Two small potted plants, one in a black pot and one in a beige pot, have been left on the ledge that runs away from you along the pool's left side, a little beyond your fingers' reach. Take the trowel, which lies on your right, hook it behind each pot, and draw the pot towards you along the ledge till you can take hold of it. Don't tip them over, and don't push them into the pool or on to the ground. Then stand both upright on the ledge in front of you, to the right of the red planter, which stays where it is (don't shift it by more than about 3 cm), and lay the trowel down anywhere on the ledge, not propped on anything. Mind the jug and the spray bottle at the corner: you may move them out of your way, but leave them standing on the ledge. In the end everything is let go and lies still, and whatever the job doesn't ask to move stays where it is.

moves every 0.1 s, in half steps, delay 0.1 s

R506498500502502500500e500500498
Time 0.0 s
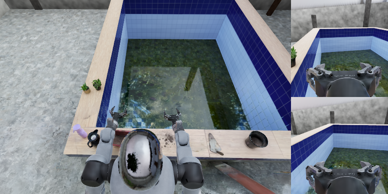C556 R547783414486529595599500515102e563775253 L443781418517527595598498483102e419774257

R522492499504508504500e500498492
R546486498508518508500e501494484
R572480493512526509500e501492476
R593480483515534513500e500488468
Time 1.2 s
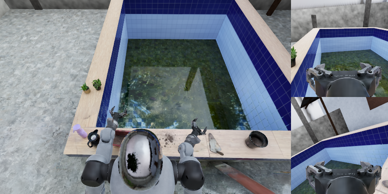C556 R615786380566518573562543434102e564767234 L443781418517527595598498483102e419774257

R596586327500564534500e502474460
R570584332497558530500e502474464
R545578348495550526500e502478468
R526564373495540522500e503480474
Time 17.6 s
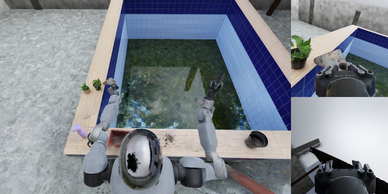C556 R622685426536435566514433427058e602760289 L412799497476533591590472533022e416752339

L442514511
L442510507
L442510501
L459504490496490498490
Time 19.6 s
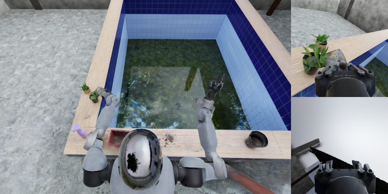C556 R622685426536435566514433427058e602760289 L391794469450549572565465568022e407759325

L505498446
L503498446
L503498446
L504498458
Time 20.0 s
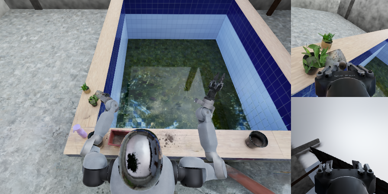C556 R622685426536435566514433427058e602760289 L392794458451549572565465568022e403763316

L503498472
L504494500
L505494520
L510492538500500498490
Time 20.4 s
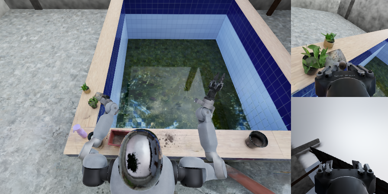C556 R622685426536435566514433427058e602760289 L392793455451549572565465568022e401764313

L510492546
L498494550502502498490
L486498549504504498490
L478504545504504498490
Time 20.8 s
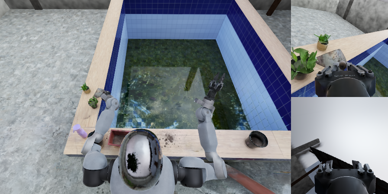C556 R622685426536435566514433427058e602760289 L394791464452548574565463566022e404761320

L478502547506504498490
L478500547506504498490
L478502545504504498490
L478502547504504498490
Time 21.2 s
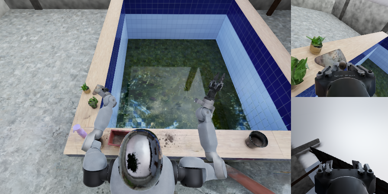C556 R622685426536435566514433427058e602760289 L390790475456545578567459562022e405758325

L480502547506504496490
L480504545506502496490
L480504543504502498490
L487504527
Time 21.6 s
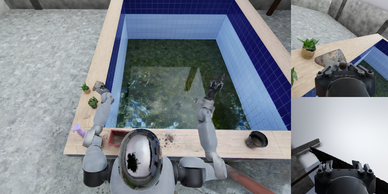C556 R622685426536435566514433427058e602760289 L386789485459543581567454558022e406754331

L489504521502502498490
L491504524
L489502523502502500490
L493502518
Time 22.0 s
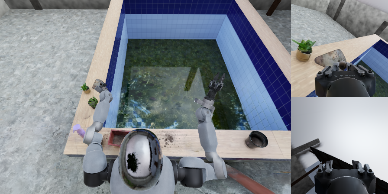C556 R622685426536435566514433427058e602760289 L384789490461541582568452556022e407751336

L496504510
L496500510502500498490
L497500512
L495502512
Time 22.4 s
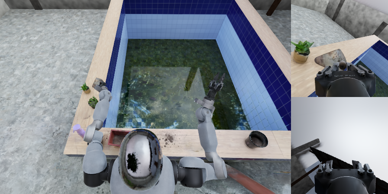C556 R622685426536435566514433427058e602760289 L383789493462541583568451555022e408749338

L495502514502502500490
L497500512
L496504504
hold
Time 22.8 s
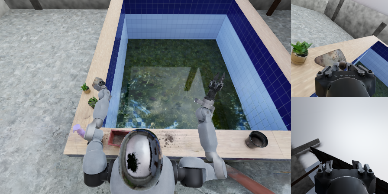C556 R622685426536435566514433427058e602760289 L382789495462540583568451554022e409747340

hold
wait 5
L492504500
L484506499
L456514498
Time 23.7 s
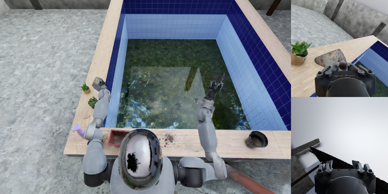C556 R622685426536435566514433427058e602760289 L382789495463540584568451554022e409747340

L432518497498498500490
L418524494
L450518496
L460514492
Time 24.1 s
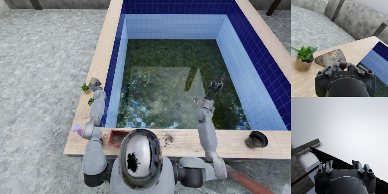C556 R622685426536435566514433427058e602760289 L370792496462540584568451554022e407744342

L460510492
L459502480494490496490
L473500473490482494490
L497488478490480494490
